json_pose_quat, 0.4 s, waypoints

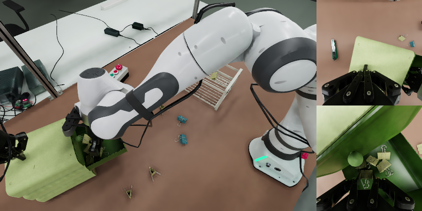R 491 8 108, -9 33 -94, 69 -66 -29, 41. L 582 196 234, 0 -1 -100, -1 -100 1, 0. Camera 153 3 780, 40 -39 -83, -70 -72 0
{"right": {"position": [0.491, 0.008, 0.108], "rotation": [0.171, -0.910, -0.376, -0.021], "gripper": 0.041}, "left": {"position": [0.582, 0.196, 0.234], "rotation": [0.003, 1.000, -0.005, -0.001], "gripper": 0.000}}

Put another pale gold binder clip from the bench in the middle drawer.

{"right": {"position": [0.491, 0.008, 0.111], "rotation": [0.171, -0.910, -0.377, -0.022], "gripper": 0.052}, "left": {"position": [0.582, 0.196, 0.225], "rotation": [0.004, 1.000, -0.005, -0.003]}}
